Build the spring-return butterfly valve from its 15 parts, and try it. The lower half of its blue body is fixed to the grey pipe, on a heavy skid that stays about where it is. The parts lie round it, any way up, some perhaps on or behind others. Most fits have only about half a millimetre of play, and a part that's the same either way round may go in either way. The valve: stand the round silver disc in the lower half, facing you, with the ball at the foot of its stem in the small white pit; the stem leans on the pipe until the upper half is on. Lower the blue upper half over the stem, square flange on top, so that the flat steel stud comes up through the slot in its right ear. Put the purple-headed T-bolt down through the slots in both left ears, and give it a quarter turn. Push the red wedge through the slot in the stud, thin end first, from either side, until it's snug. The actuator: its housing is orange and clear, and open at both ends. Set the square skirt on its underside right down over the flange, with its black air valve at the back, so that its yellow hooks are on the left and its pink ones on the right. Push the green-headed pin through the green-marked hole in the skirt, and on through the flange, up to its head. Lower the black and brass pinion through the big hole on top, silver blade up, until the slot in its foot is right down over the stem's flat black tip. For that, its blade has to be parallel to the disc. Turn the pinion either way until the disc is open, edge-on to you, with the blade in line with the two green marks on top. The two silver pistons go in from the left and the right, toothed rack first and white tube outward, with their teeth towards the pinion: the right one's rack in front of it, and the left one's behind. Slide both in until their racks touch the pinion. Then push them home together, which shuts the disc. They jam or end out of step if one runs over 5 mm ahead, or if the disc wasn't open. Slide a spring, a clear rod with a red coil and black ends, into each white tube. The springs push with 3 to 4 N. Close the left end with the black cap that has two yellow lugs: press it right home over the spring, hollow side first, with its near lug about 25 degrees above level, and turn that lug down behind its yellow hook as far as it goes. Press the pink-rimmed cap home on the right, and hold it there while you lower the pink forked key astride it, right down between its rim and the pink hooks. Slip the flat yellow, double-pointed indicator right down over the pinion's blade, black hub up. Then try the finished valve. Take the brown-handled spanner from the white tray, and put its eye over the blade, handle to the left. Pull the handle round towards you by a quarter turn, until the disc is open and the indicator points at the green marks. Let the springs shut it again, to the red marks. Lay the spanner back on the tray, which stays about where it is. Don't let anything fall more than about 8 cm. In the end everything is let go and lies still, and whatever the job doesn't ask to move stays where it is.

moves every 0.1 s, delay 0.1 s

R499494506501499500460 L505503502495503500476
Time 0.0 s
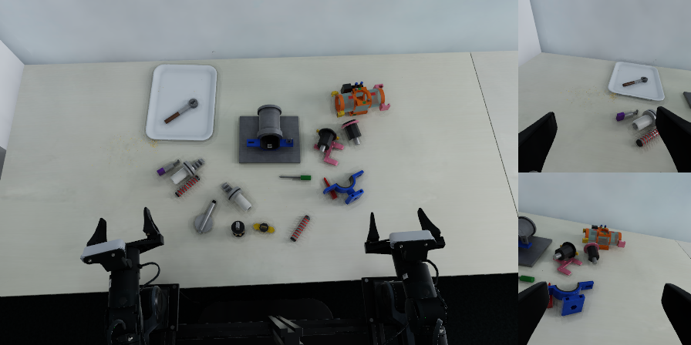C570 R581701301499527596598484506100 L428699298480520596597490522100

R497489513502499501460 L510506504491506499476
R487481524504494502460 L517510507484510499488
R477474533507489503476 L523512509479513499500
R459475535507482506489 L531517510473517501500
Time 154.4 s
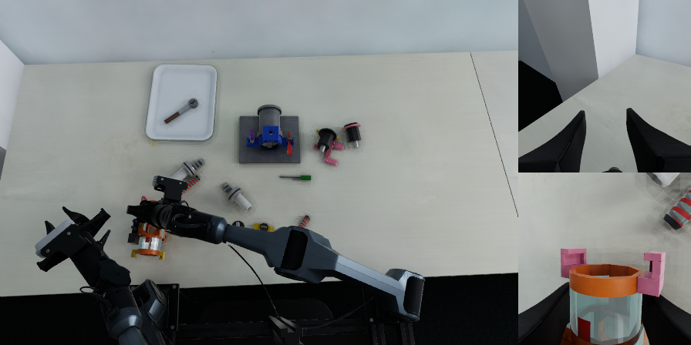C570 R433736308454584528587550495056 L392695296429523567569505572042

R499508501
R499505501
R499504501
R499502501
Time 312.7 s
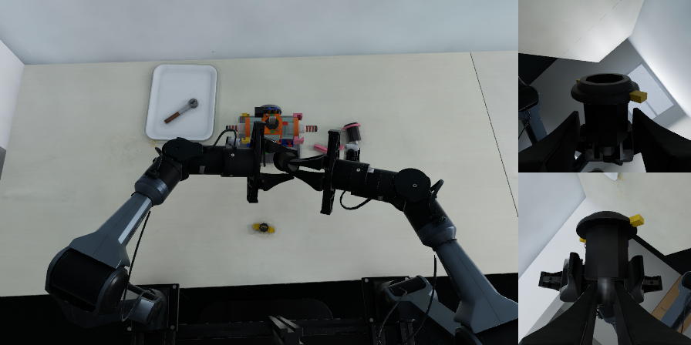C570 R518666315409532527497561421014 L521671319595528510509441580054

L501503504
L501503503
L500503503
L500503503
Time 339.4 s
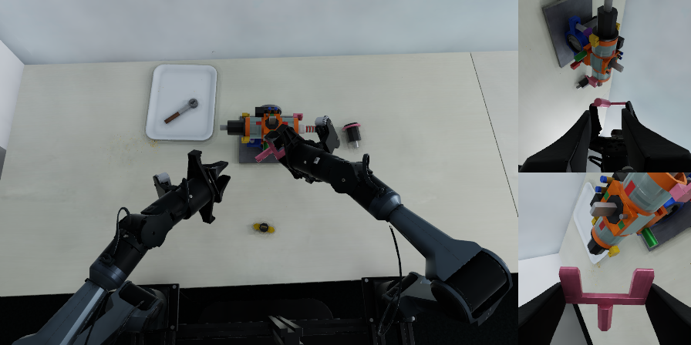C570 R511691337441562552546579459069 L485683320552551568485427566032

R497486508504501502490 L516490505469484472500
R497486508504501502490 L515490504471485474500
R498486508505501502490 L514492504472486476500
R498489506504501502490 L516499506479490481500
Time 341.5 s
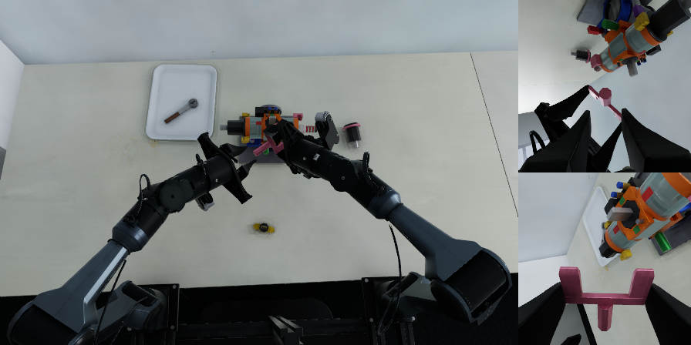C570 R510687339440558556544581462069 L498684328561557556443482580032

L511509512
L510506510
L509504509
L508503507
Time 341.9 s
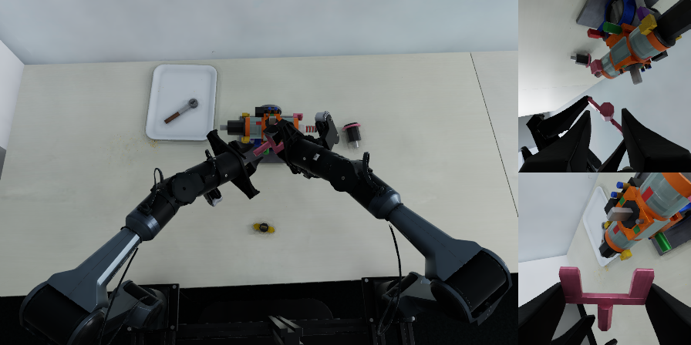C570 R510687339440558556544581462069 L502688331560558555443482580032

L507503507
L506502506
L505502506
L505503505
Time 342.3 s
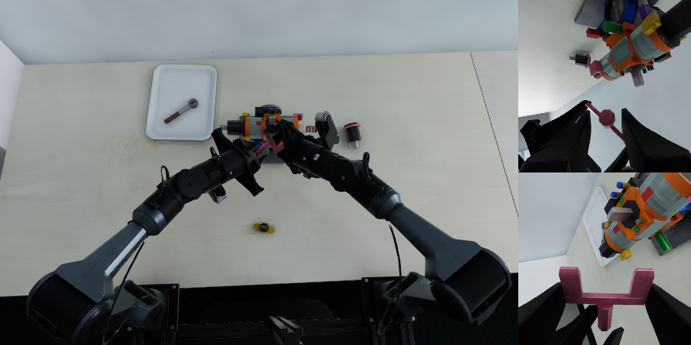C570 R510687339440558556544581462069 L504690333560558556443482580032

L505502504
L503500503
L502499502
L501498501
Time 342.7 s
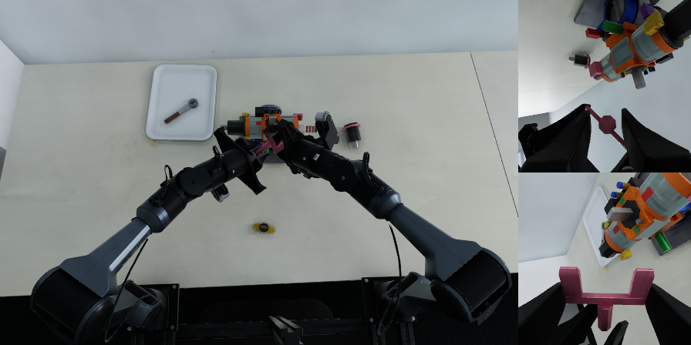C570 R510687339440558556544581462069 L505691334560558556443482580032

L501498501
L501498501
hold
hold
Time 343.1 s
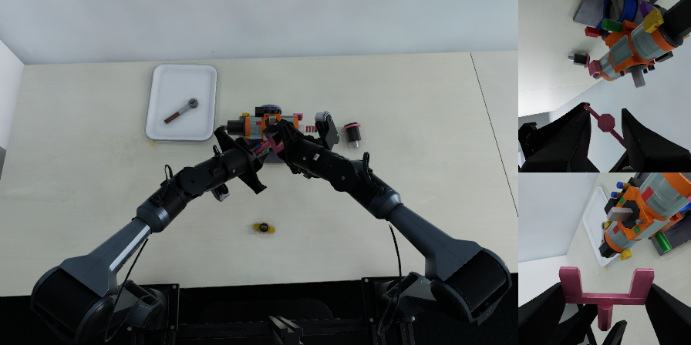C570 R510687339440558556544581462069 L505690335560557556443482580032

hold
hold
L500501500500500501468
L500501500500500501468
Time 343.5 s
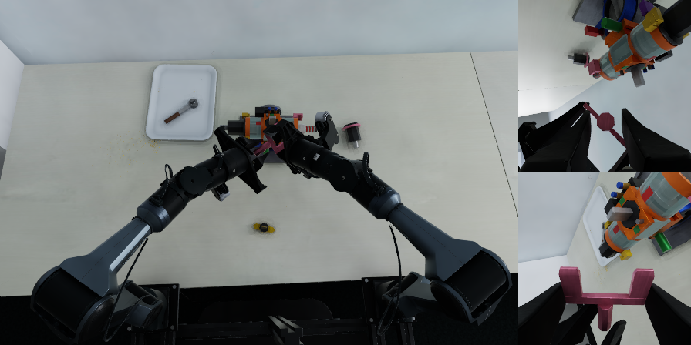C570 R510687339440558556544581462069 L505690335560557556443482580025

L500500500500500500483
L500500500500500500487
L500501500500500500487
L500501500500500500487
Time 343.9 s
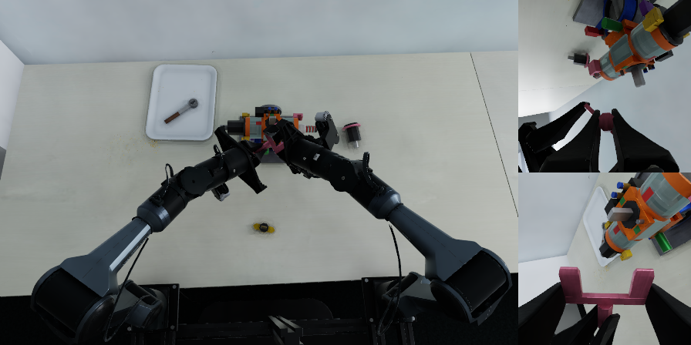C570 R510687339440558556543581462069 L505690335560557556443481580014

hold
hold
hold
hold
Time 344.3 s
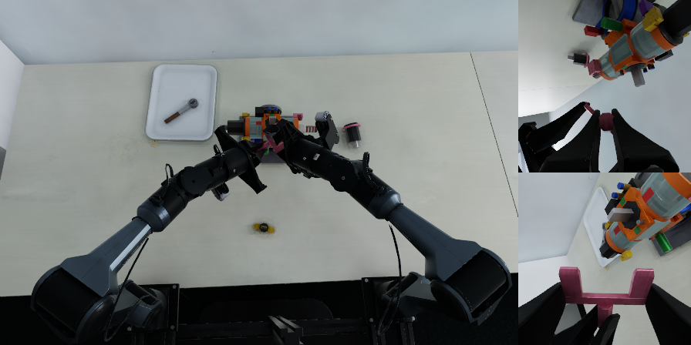C570 R510687340441558556543582462069 L505690335560557556443481580014

R500501500499500499516
R500501500499500499516
R504498497499500500514
R507496495
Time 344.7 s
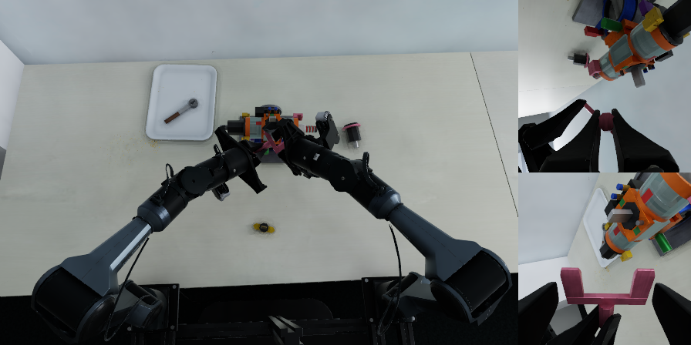C570 R511687340441558556543582461083 L505690335560557556443481580014

R515487485
R525482476
R521489481
R513498490
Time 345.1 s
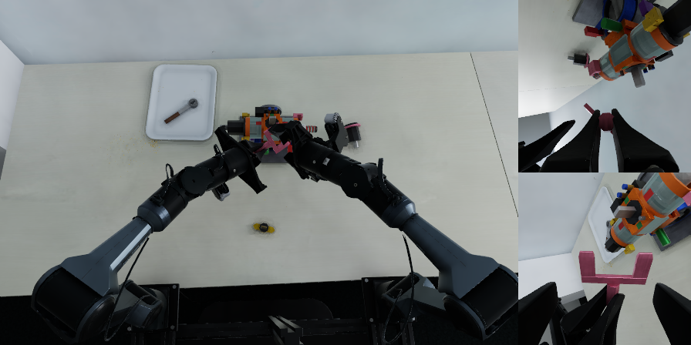C570 R515680335439556556542583463084 L505690335560557556443481580014

R507506497498501497500
R505508499498501498500
R504507500
R503506499
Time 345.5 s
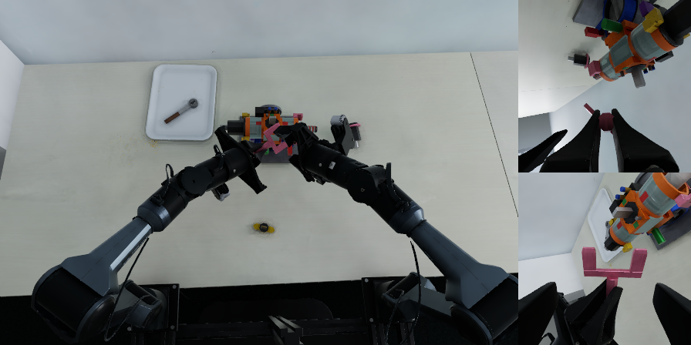C570 R516679333440557556543582462084 L505691335560557556443481580014

R503504500
R502503500
R502502500
hold
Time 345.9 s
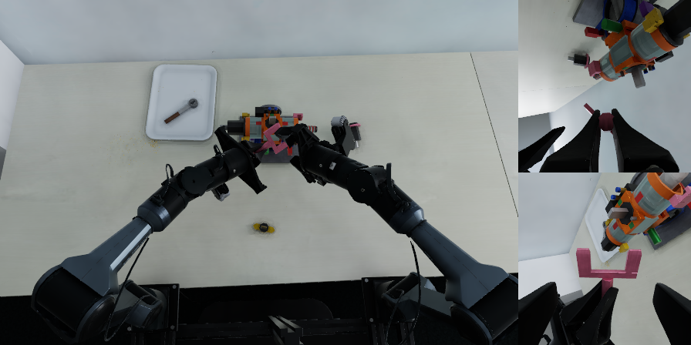C570 R517680333440558556543582461084 L505691335560557556443481580014

hold
hold
hold
R505504508502499495480 L496499498505502504490
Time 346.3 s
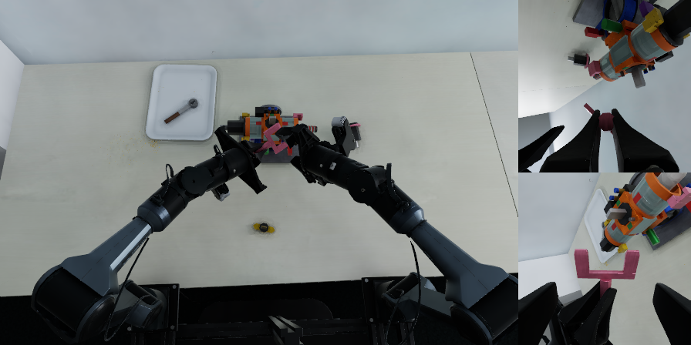C570 R517681333441558556543581461084 L505691335560557556443481580014

R510509515503498490480 L492500496509505508490
R519516526505496483490 L487499493516508514490
R525522535506495479500 L483498492522511518490
R536528542506493474500 L478498490527514523490
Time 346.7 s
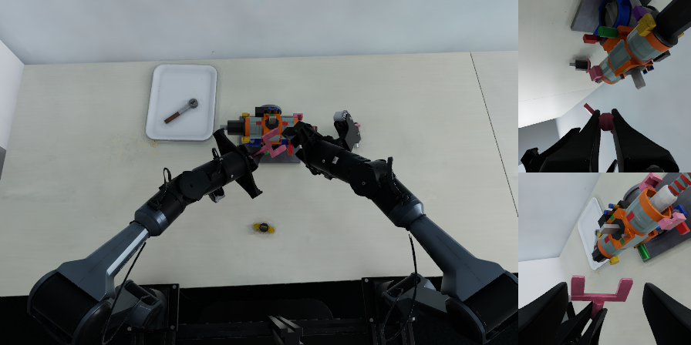C570 R522684338446563557553577465065 L502692333558558557450470581014

R543533545505491471500 L475498489530516527490
R550537543503489469500 L474498489531516529490
R553539539502487469500 L473498489532517530490
R555542533499485469500 L474498489533517531490
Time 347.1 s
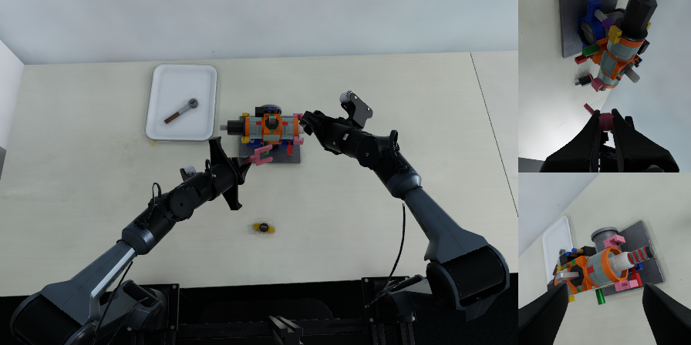C570 R536695352462574556578558476065 L495692328552556564479436574014

R556545528498482469500 L474499489533517531490
R557548521495479470500 L475499490532517532490
R557550515493477471500 L476498490532517532490
R553548508492476475500 L477498490532516532490
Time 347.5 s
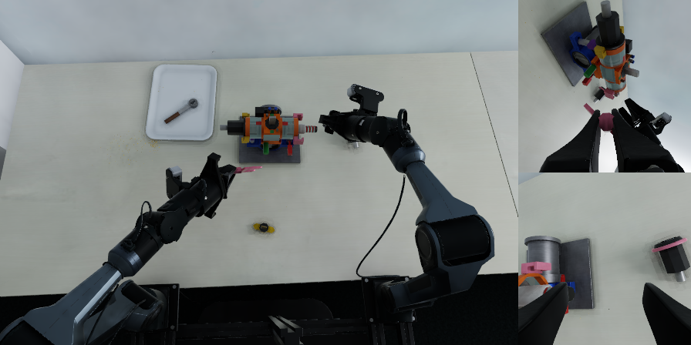C570 R555711361478585548596528493065 L486693323547552571518415550014

R549545504491477478500 L476498490532516532490
R540538502492480483500 L477498490531515533490
R533532501493483486500 L478497491531515533490
R518526504496489492500 L479497491531514534490
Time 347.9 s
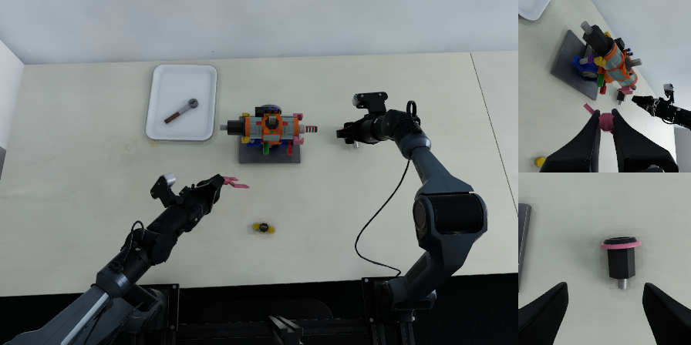C570 R571725362489593535599506516065 L480695318545546577555418516014

R505521507498494496500 L479497491532513534490
R499513507 L480498491532512534490
R498506507 L481498491531512534490
R498501507 L483498492529510532490
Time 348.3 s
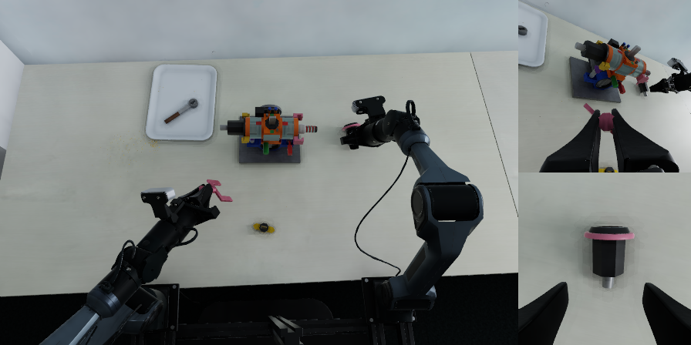C570 R574731362491595530597502523065 L473696313544537582582446481014

R498500507 L484497492527509530490
R498500507 L487497494524507526490
R498500507 L490496495521506522490
R498500505 L493496497516505516490
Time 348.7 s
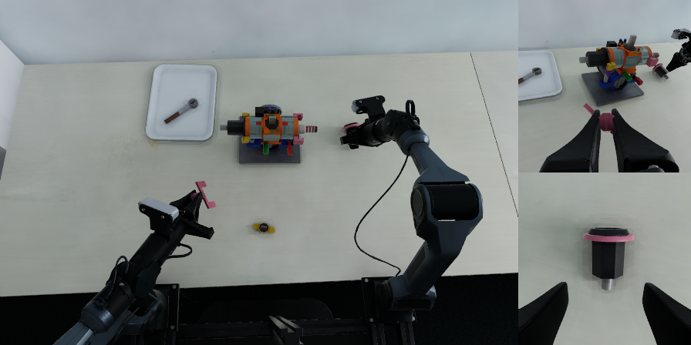C570 R574732362491595531597502523065 L468697310543530585590483461014

R498500503 L495495498512503512490
L497494500508501506490
L498494501506501504490
L499494501504500501490
